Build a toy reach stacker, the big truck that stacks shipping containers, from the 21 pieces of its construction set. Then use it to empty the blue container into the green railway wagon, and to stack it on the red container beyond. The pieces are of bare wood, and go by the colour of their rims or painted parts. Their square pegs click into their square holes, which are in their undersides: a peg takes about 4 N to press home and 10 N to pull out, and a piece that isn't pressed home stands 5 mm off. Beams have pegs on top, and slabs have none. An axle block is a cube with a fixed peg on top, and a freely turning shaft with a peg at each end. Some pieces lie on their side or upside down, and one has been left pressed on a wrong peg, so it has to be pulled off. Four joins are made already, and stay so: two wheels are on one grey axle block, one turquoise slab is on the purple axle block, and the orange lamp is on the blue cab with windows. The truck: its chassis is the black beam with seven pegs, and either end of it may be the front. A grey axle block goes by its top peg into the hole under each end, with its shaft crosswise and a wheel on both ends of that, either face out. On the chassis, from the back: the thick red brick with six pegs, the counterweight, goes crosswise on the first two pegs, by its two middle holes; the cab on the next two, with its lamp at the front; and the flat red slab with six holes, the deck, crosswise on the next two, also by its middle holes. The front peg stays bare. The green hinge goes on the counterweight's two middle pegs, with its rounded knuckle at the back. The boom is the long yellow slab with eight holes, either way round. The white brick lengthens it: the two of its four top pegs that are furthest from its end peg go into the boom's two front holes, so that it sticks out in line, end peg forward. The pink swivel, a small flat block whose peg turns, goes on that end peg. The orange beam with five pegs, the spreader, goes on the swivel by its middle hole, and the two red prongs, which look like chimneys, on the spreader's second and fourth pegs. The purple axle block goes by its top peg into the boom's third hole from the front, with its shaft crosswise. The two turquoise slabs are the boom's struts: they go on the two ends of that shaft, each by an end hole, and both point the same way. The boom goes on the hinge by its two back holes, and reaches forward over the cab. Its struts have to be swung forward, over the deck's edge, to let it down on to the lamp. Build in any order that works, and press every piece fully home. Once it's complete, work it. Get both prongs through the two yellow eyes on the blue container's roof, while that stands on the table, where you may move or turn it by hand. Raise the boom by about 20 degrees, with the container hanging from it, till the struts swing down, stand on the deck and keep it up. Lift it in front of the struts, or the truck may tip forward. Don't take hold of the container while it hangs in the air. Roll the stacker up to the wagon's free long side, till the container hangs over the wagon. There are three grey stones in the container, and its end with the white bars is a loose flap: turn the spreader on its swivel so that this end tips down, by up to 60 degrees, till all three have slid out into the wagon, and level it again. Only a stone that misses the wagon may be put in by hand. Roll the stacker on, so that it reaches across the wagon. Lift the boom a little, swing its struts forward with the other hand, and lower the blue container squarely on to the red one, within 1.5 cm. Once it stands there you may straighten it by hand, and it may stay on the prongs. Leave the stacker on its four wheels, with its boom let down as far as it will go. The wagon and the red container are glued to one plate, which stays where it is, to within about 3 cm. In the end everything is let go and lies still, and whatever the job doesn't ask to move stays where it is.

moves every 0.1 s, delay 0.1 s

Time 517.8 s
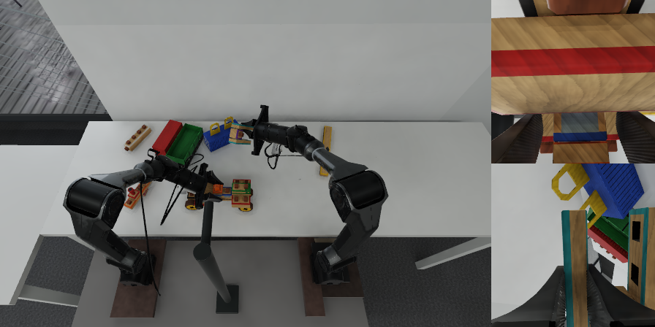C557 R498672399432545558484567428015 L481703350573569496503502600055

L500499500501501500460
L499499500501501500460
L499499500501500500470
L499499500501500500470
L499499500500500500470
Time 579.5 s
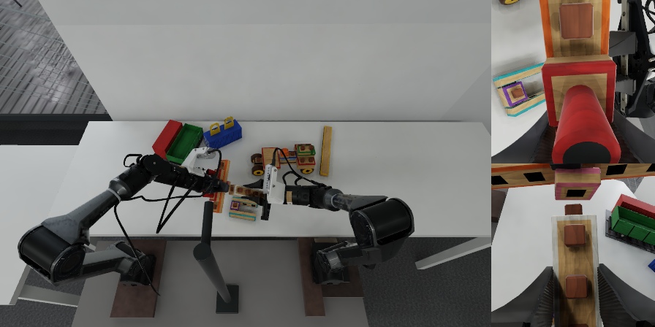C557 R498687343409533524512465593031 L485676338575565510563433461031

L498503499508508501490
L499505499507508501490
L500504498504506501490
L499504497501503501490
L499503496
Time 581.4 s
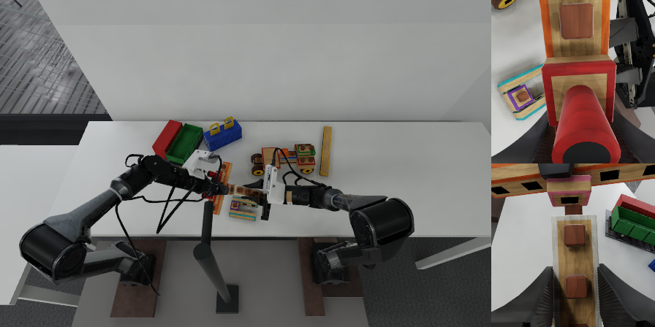C557 R498687343409533524512465593031 L485678337575566509560438450031

L504503503
L504504503
L504505504
L503504504
L503502504
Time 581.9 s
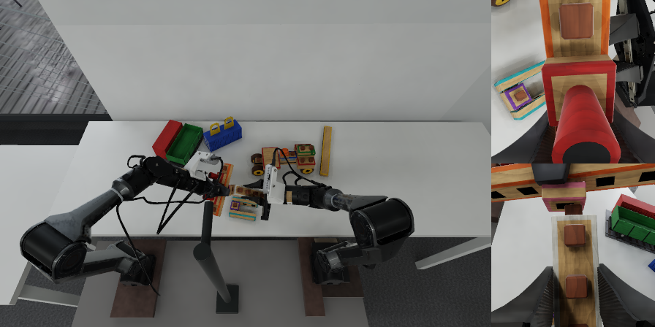C557 R498687343409533524512465593031 L486679337575565508560438450031

L502502504
L502501504
L502501504
L502501504
L501501503
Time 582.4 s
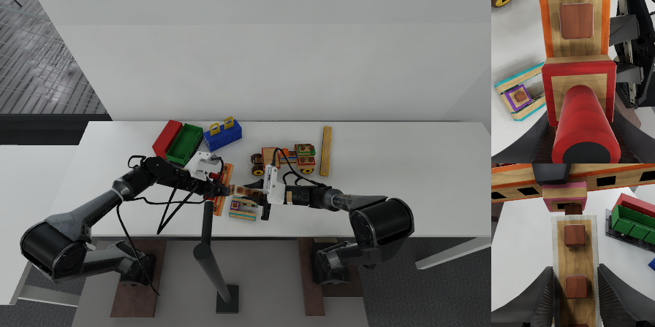C557 R498687343409534524512466593031 L486679337575565509560438450031

L501501502
R499498499
R499498499
R499498499
R499498499
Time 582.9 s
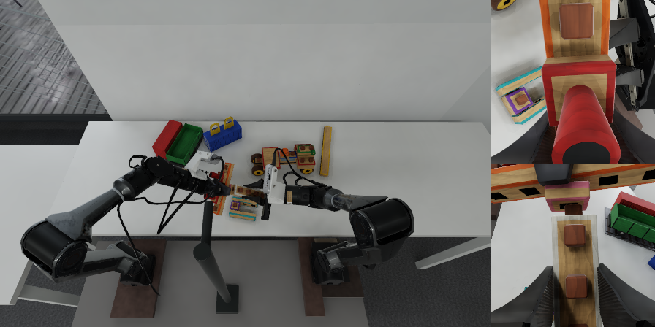C557 R498687343409534525512466593031 L486679338575565510560438450031

R499498499
R499498500 L497496500499501500490
L494492499
L495493500
L497494501
L498495501
L498495501
L499497501
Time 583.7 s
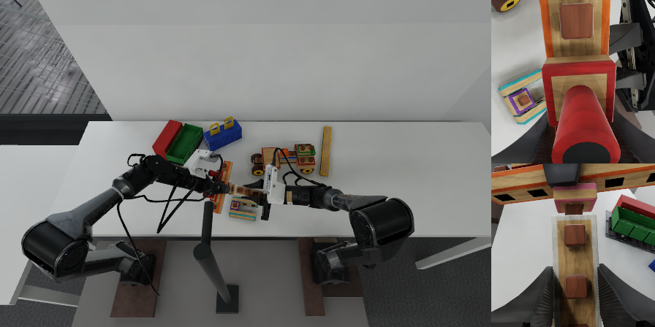C557 R498687343409533524512466593031 L485679339575565510560438451031

L500498501
L501499501
L501499500
L500500499
L500502498
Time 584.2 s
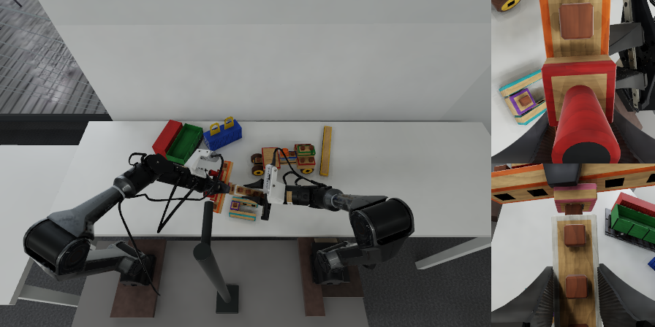C557 R498687343409534524512466593031 L485679339575565509560438450031

L500501497
L501500496
L501498496500501500490
L502497496
L502496496
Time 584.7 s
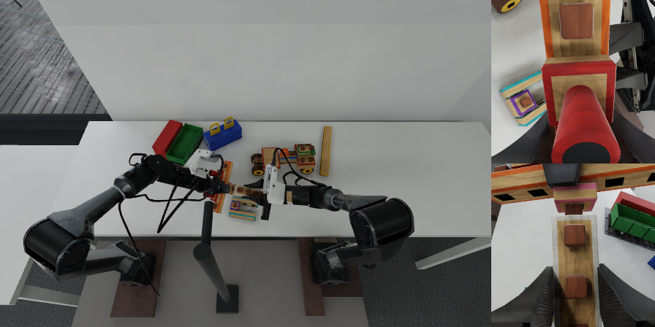C557 R498688343409534525512466593031 L486680339575565510560438450031

L503496496
L503496496
R499498499 L502495497
R499498499 L502495498
R500498499 L502496499
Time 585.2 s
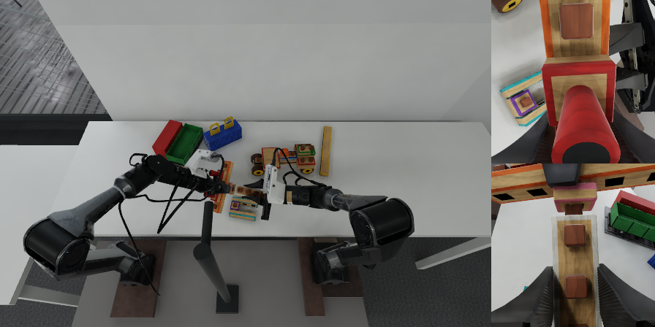C557 R498688343409534525513466593031 L486680340575566510561438450031

R499498499 L501497499
R499499499 L500499499
R499499498 L499499499
R499499498 L499499499
L499499498
L499500497
L500499498
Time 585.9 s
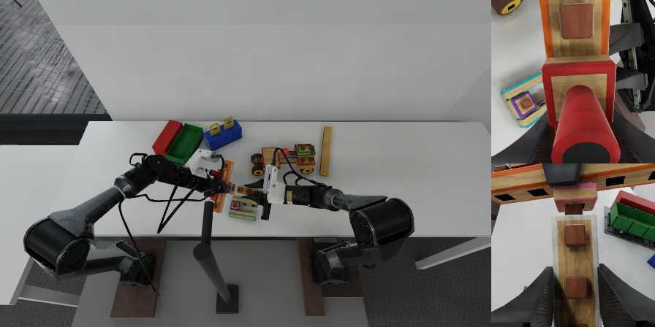C557 R498688343409534525513466593031 L486680340575565510560439449031

L501499498
L501499498
L501499498
L501499498
L501499498
L501499498
L501499498
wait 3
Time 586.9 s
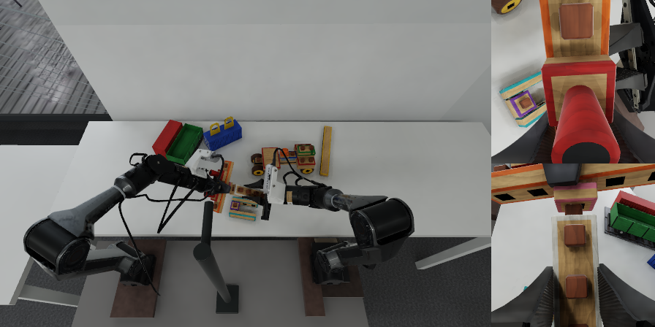C557 R498688343409534525513466593031 L486680339575565510560438450031

L495494498
L490489498
L491490498
R502501503 L493493500
R504504505 L495496502
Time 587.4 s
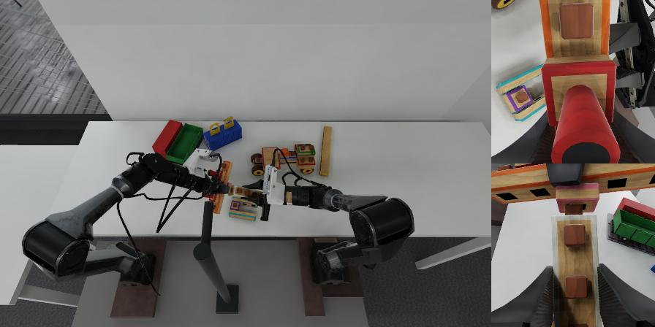C557 R497686342408532522511466593031 L485678338575565507560437450031

R504504505 L496496502
R503504505 L496496502
R503504504 L496496502
R503505503 L497497502
R503505503 L498497501
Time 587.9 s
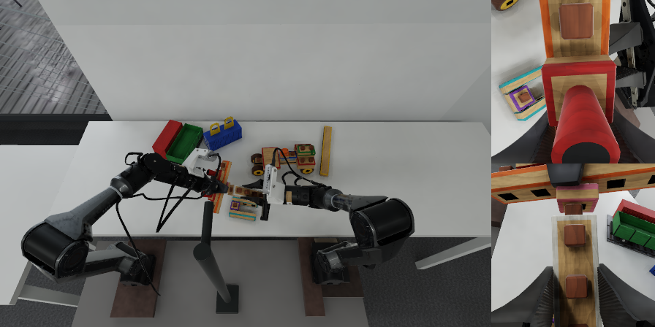C557 R497686342408532523511465593031 L484677339575565509560438450031

R502504502 L499498501
R502503501
R501502501
hold
hold
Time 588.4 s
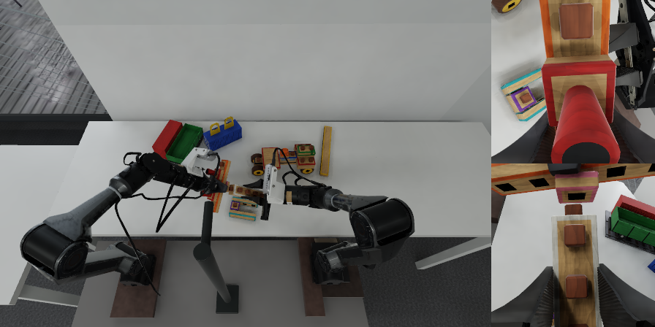C557 R498687343409533524512465593031 L484677339575565509560438450031

hold
L502502499
L504504498500500501490
L505504498
L504504499
L502503502
L502504503
L504505503
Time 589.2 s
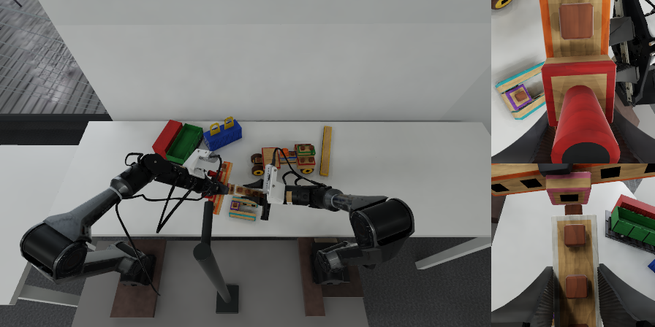C557 R498687343409533524512465593031 L485677337575566507559438449031

L504506503
L503508502
L502508502
L501507501
L501506501
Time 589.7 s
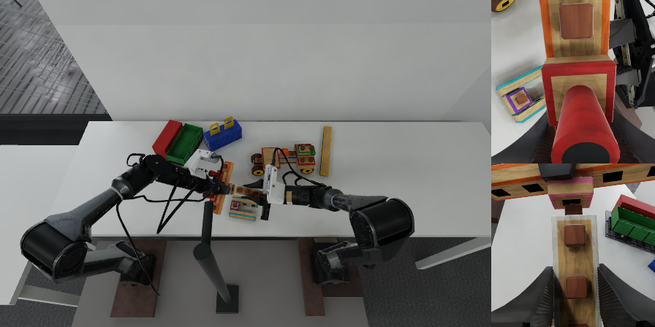C557 R498687343409533524512465593031 L486678338575566509560439448031

L501506501
L501505501
L501505501
L501504501
L501503500
L500502500
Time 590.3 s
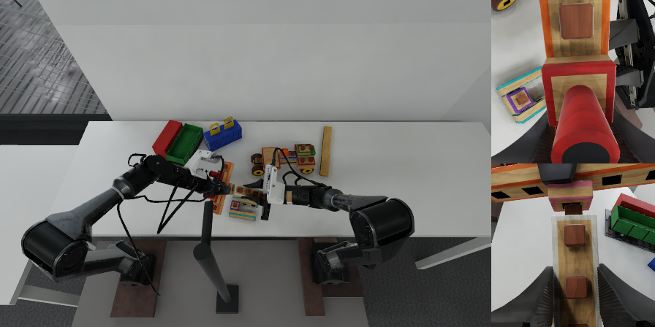C557 R498687343409534524512465593031 L486679338575566509560438449031

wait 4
L497497499
L494493499
L495493499
L496494500
L498494500
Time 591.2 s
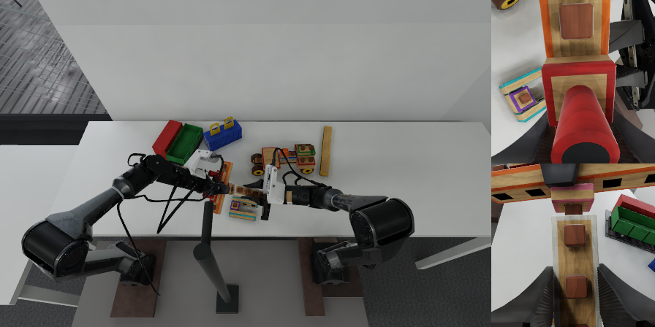C557 R498687343409533524512466593031 L485679338574566509561438451031

L498494500
L499495501
L500497501
L501497501
L502498501
L503497499
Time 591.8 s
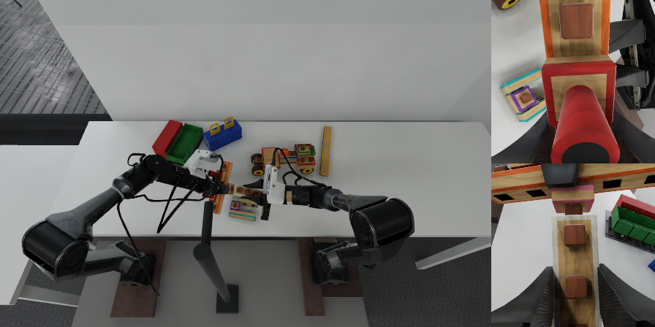C557 R498687343409533524512466593031 L485679339574566509561438450031

L504498496
L504496497
L504495499
L503495500
L502495502
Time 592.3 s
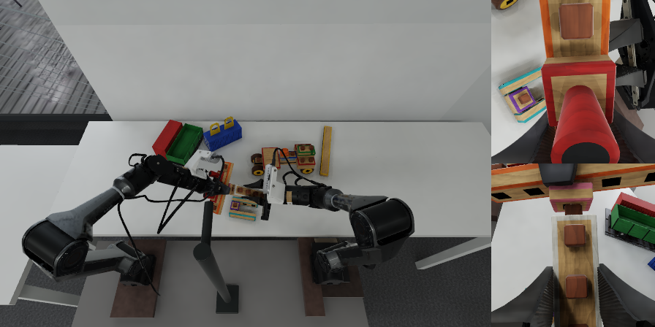C557 R498687343409534524512465593031 L486679338574566509561439450031

L501497503
L499499502
L498500502
L497500501
L496501500
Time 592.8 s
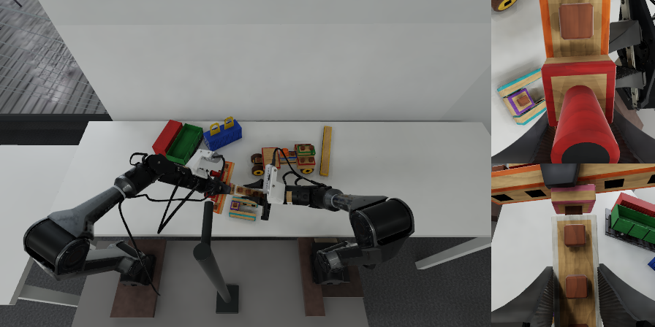C557 R498687343409534524512466593031 L486679339575566509560438449031

L496501500
L496501498
L496501497
L498499497
L498498497
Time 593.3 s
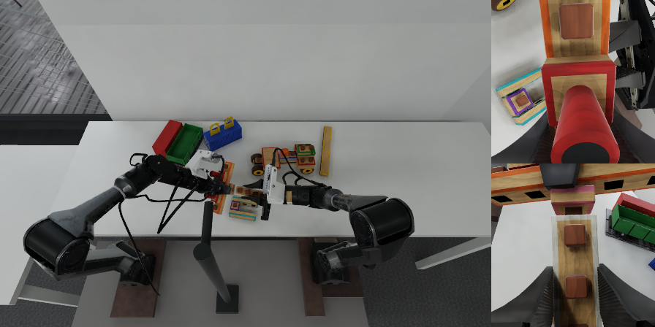C557 R498687343409534524512466593031 L486679338575565508560438449031

L499497498
L500496498
L499498499
L497500500
L497500500
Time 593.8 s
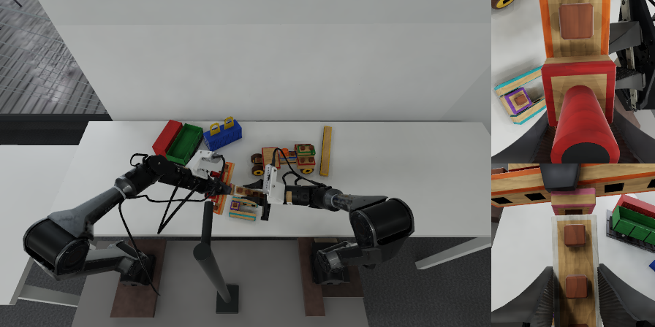C557 R498687343409533524512466593031 L487679338575565508560437451031

L497499499
L497499499
L497499500
L497500499
L497499499
L498499500
L498499500
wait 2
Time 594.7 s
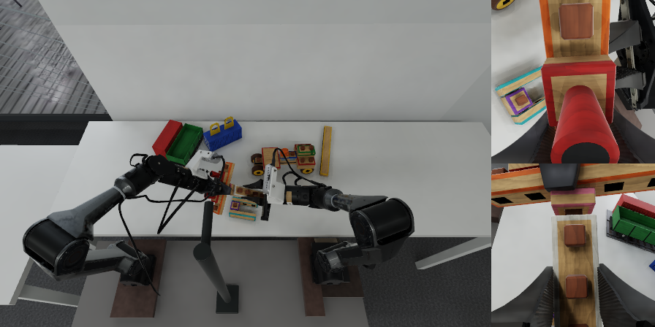C557 R498687343409533524511466593031 L486679338575566509560438449031

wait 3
R499497499501499501490 L503502500
R498494499501499502490 L506504499
R496490498502498504490 L507506499499500501490
R494486496503497505490 L507509498
R493483495503496506490 L506510497497501501490
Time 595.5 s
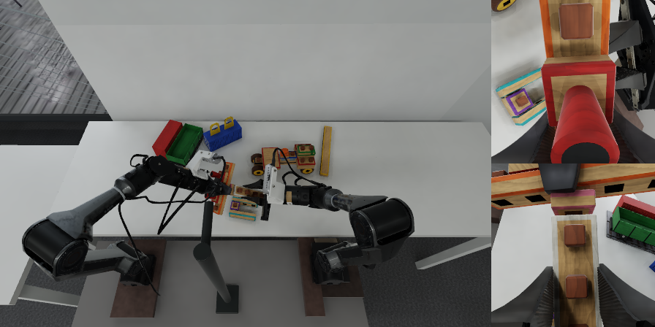C557 R498687343409533523511465593031 L487679338575566510561439449031

R492480495503496508490 L506510497496501501490
R493480496503496508490 L505510497496501501490
R493481495503496507490 L504509497497501501490
R493481496503497507490 L504509497497501502490
R493481496503497507490 L504509497497501502490
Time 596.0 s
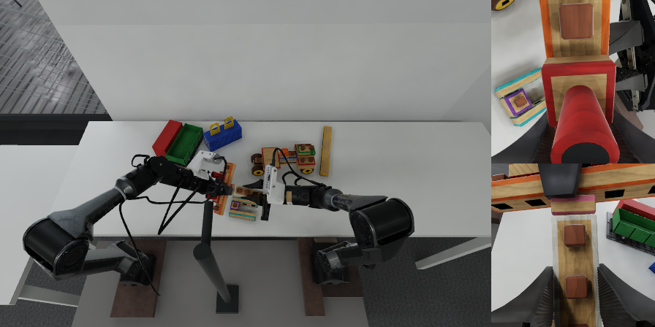C557 R497686342408533523511465593031 L487680338575566509560438449031

R496488498502498505490 L503506499498500501490
R498493499501499503490 L502503499
R499496500500499502490 L501501499500501500490
R500498500500500501490 L501499499
R501501500500500500490 L501499500
R502503501499501499490 L501498500500500499490
R503505501 L500496501
R503506501499501498490 L500496501
R503505501 L500497501
R503506501 L500497501
R502504501499501499490 L500497501
R501501500499500500490 L501498501
L501498501
R501502500
R501502500
R501502500
R501502500
R501502500
R501502500
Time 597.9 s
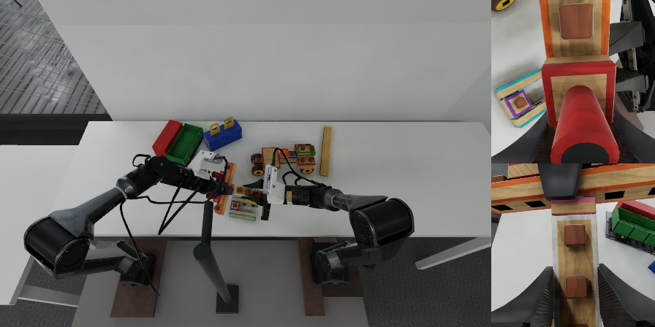C557 R498687343409533524511465593031 L488680338575566509561438450031

R501502500
R501502500
hold
hold
L500500500501500500514
L500500500501500500507
L500500500500500500505
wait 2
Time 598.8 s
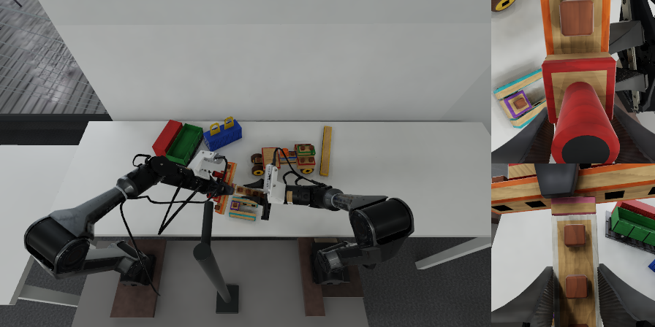C557 R498687343408533524512466593031 L488680338575566509561438450038

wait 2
L494495499
L487490498
L478482496
L471474494
R498506506504505494490 L479479495
R497511512507510489490 L489488495
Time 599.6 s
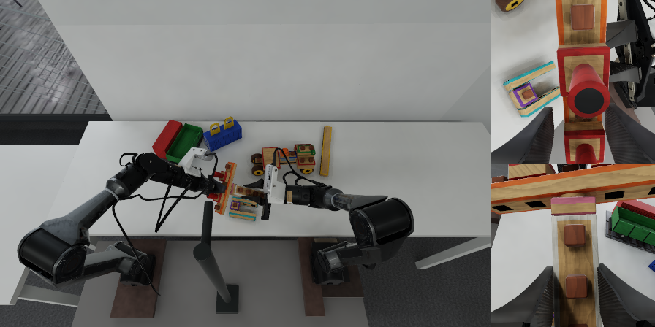C557 R498687343409534524512465593031 L480674338575566510561438450038

R500515516508513484490 L497495496
R504515517508515482490 L499496498
R506511523506516482490 L500496499
R507507530506517483490 L500496499
R506499539506517486490 L500497499
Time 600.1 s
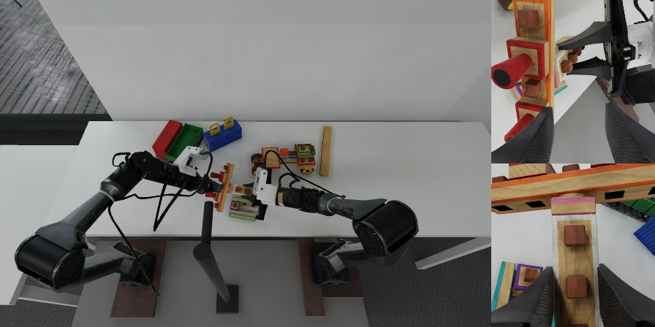C557 R499695351426552543518454587031 L479673337575566509561438450038

R506494544505517488490
R504494538504514490490
R504495538501513490490
R503495539499513489490
R502494533499511490490
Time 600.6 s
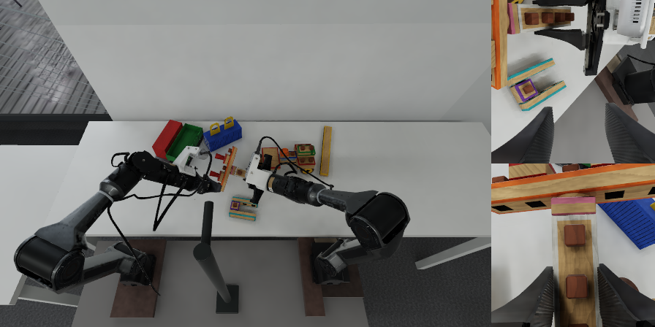C557 R501696368446561558530449581031 L479673337575566509561438450038

R498494530495510490490
R495496528491510489490
R487497521486507489490
R482497511482504490490
R474496496480498494490
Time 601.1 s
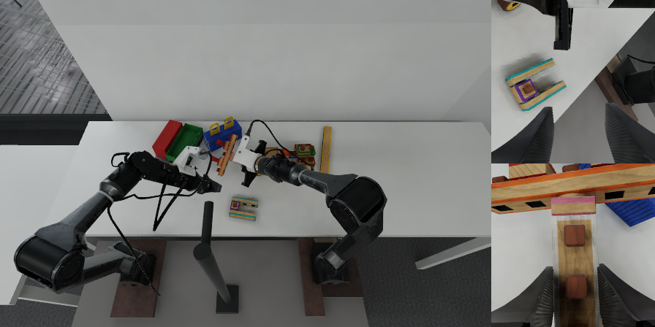C557 R498698379464577553537460584031 L479673337575566509561438450038

R470493487480494496490
R466490479481489499490
R464486474482486501490
R477486478489488501490
R478492477489487502490
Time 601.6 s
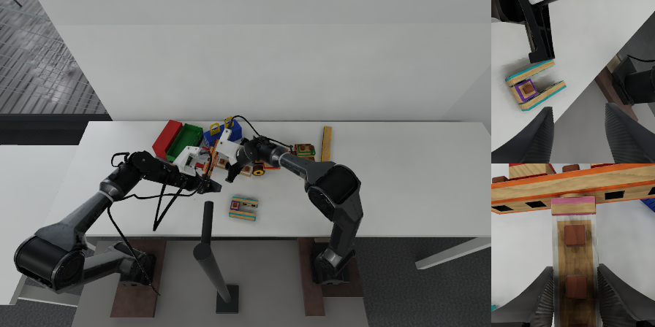C557 R484699374460588526528484595031 L479673337575566509561438450038

R475499475488487503490
R479498478490488503490
R488508482494491501490
R496515487497494500490
R499518489499495500490
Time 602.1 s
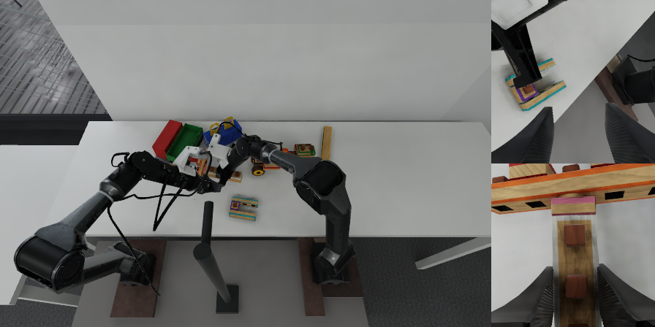C557 R476706370456589513520496598031 L479673337575566509561438450038

R501514490499496500490
R501509490500496500490
R501504490500496501490
R501501490500496501490
R501500490500496500490
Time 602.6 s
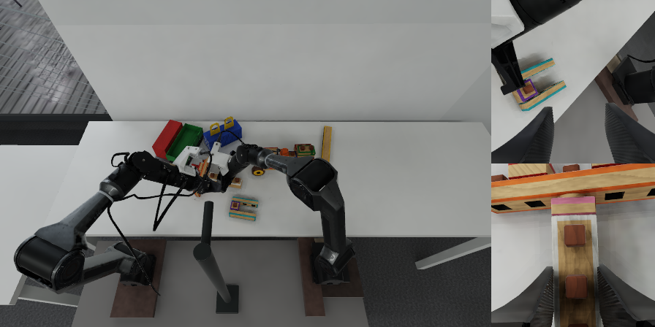C557 R476716370456589513520496598031 L479673337575566509561438450038

R501498490499496500490
R501497489499496500490
R501493489499495500490
R501494489499495500490
R502497488499495499490
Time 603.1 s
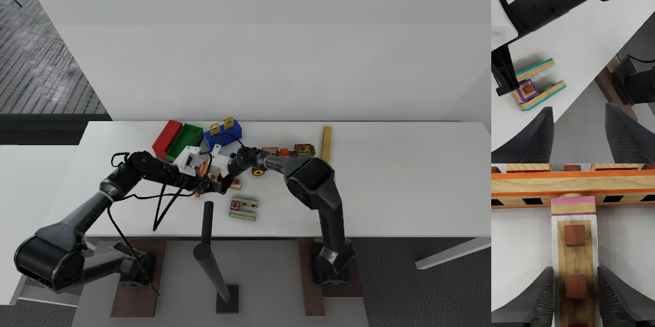C557 R476718371455588514520495598031 L479673337575566509561438450038

R502498488498496499490
R502497488498496499490
R502497488498496499490
R502497488498496499490
R502497488498496499490
R503497488498496499490
R503497488498496499490
R502497489498497499490
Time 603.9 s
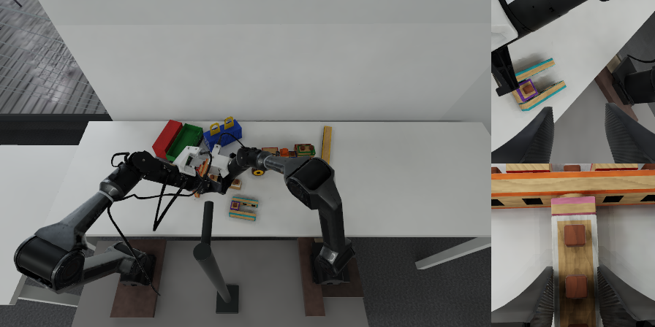C557 R476718370454588514519495598031 L479673337575566509561438450038

R502498489498497499490
R502498491
R502498492
R501498495
R500498497
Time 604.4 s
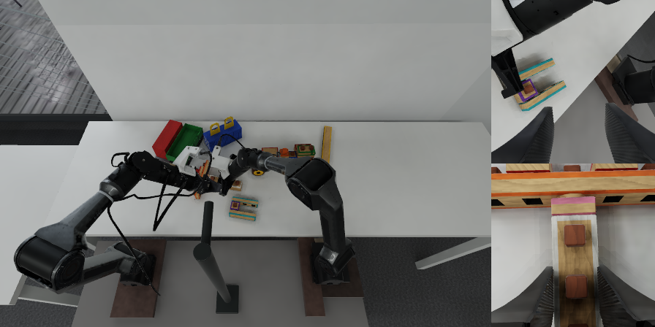C557 R476718368455588512518496598031 L479673337575566509561438450038

R500498499
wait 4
R499498501
R499499501
hold
R500499502
R500499502
R500499502501501500522
R500499502501501500522
